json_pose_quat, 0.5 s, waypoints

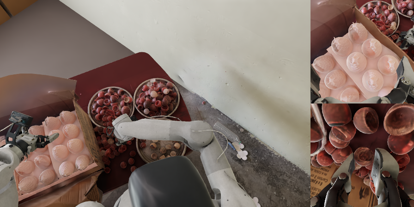R 383 194 34, 10 27 -96, -82 -52 -23, 27. L 360 439 342, 75 -30 -58, -39 -92 -2, 126. Camera 43 17 1169, 42 -3 -91, -9 -100 -1
{"right": {"position": [0.383, 0.194, 0.034], "rotation": [0.143, -0.872, 0.468, 0.018], "gripper": 0.027}, "left": {"position": [0.360, 0.439, 0.342], "rotation": [0.082, 0.872, -0.179, 0.449], "gripper": 0.126}}

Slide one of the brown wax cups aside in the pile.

{"right": {"position": [0.390, 0.184, 0.029], "rotation": [0.078, -0.895, 0.438, -0.029], "gripper": 0.000}}
